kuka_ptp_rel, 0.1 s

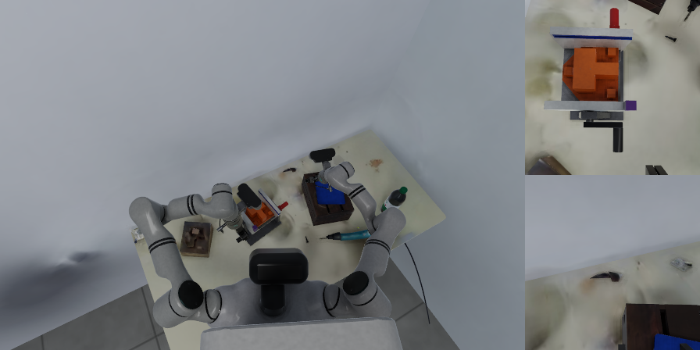R joints 58 80 -112 -65 -122 -72 200, 542 -233 181, 48 6 -88, 17 -98 3, 61. L joints -76 -71 115 108 85 99 148, 273 92 251, 8 -12 -99, -81 -59 0, 4. Camera -146 48 1287, 54 -4 -84, -4 -100 2

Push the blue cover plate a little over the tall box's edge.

R: PTP_REL {A1 -1.08, A2 0.00, A3 0.50, A4 2.08, A5 -0.23, A6 2.34, A7 -1.21}
R: GRIP(61.2)
L: PTP_REL {A1 0.05, A2 -1.52, A3 0.31, A4 -1.16, A5 1.34, A6 0.05, A7 0.60}
L: GRIP(3.0)
